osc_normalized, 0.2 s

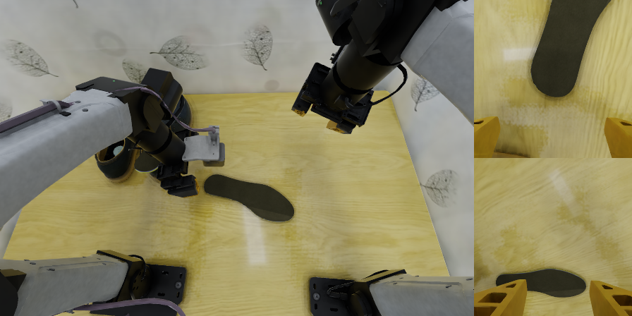R 307 -116 200, 18 7 -98, -39 -91 -14, 46. L 233 126 78, -7 -33 -94, -99 -11 11, 76. Camera 54 1 562, 41 6 -91, 7 -100 -4

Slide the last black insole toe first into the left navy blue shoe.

[0.000, 0.000, 0.000, 0.000, 0.000, 0.000, 0.03, -0.008, -0.069, -0.050, -0.080, -0.059, -0.220, -0.63]
